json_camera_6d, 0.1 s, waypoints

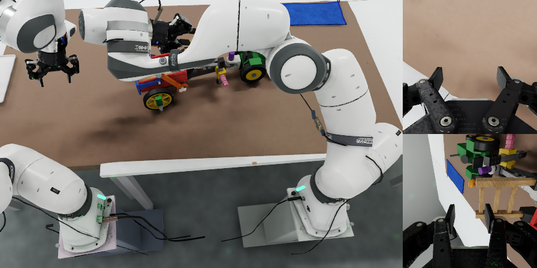R -34 -315 887, 74 -15 65, -51 50 70, 45. L -475 -169 896, -32 52 79, 83 -24 50, 78. Camera 914, 0 -44 -90
{"right": {"position": [-0.034, -0.315, 0.887], "rotation": [0.434, 0.851, -0.295, -0.511, 0.502, 0.698], "gripper": 0.045}, "left": {"position": [-0.475, -0.169, 0.896], "rotation": [-0.451, -0.820, 0.352, 0.832, -0.243, 0.498], "gripper": 0.078}}

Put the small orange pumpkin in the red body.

{"right": {"position": [0.019, -0.285, 0.864], "rotation": [0.427, 0.860, -0.278, -0.585, 0.498, 0.640], "gripper": 0.065}, "left": {"position": [-0.475, -0.169, 0.896], "rotation": [-0.449, -0.823, 0.347, 0.834, -0.246, 0.494], "gripper": 0.078}}
